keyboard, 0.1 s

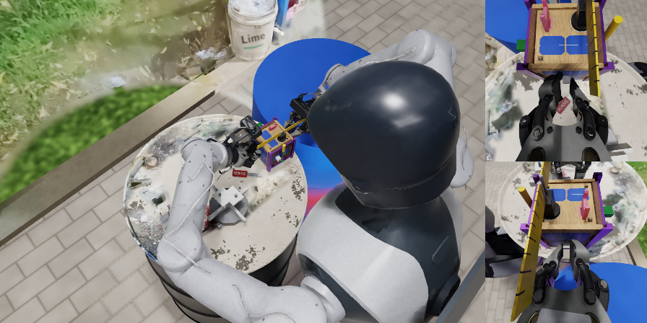R 149 1100 766, -70 50 -51, -58 1 82, 12. L 46 1099 693, 65 61 45, 57 0 -82, 11. Camera 1192, 0 86 52, 100 0 0

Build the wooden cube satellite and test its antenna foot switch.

R> w1 x12 L> w2 x11
